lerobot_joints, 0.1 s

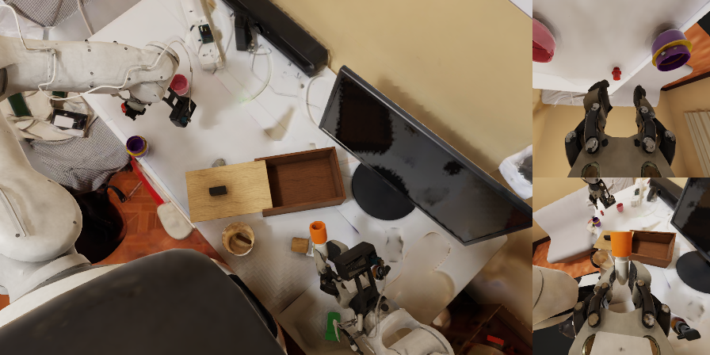R joints -47 -38 34 -111 -18 -31 33, 337 -2 228, 3 92 -38, 96 -13 -24, 23. L joints 40 -6 -13 -101 34 -34 -75, 217 552 93, -25 35 -90, -85 -53 4, 40. Camera 200 -2 1041, 17 22 -96, 79 -61 0
{"right_j1.pos": -46.6, "right_j2.pos": -38.1, "right_j3.pos": 33.6, "right_j4.pos": -110.8, "right_j5.pos": -18.3, "right_j6.pos": -31.4, "right_j7.pos": 32.9, "right_grip.pos": 19, "left_j1.pos": 39.9, "left_j2.pos": -5.7, "left_j3.pos": -13.3, "left_j4.pos": -100.8, "left_j5.pos": 34.0, "left_j6.pos": -34.4, "left_j7.pos": -75.0, "left_grip.pos": 33}

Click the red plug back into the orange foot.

{"right_j1.pos": -46.6, "right_j2.pos": -38.1, "right_j3.pos": 33.6, "right_j4.pos": -110.8, "right_j5.pos": -18.3, "right_j6.pos": -31.4, "right_j7.pos": 32.9, "right_grip.pos": 0, "left_j1.pos": 40.3, "left_j2.pos": -6.0, "left_j3.pos": -12.9, "left_j4.pos": -99.7, "left_j5.pos": 35.4, "left_j6.pos": -34.4, "left_j7.pos": -74.5, "left_grip.pos": 33}
